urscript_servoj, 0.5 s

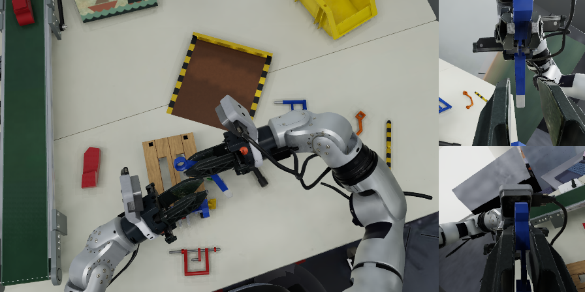R joints -63 -46 19 6 86 58 40, 290 8 258, 1 100 -7, 86 -5 -51, 10. L joints -37 53 -30 -11 -93 18 -42, 266 4 220, 15 -95 29, -86 3 51, 23. Camera 78 37 947, 32 -11 -94, -33 -94 0
servoj([-1.0945, -0.7961, 0.3254, 0.1030, 1.4950, 1.0148, 0.6978]) # right
rq_move(225) # right
servoj([-0.6533, 0.9318, -0.5301, -0.1891, -1.6178, 0.3084, -0.7335]) # left
rq_move(183) # left

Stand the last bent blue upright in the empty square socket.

servoj([-1.0986, -0.7960, 0.3236, 0.1059, 1.4959, 1.0142, 0.7012]) # right
rq_move(255) # right
servoj([-0.7008, 0.8906, -0.5472, -0.1859, -1.6206, 0.3372, -0.6795]) # left
rq_move(187) # left
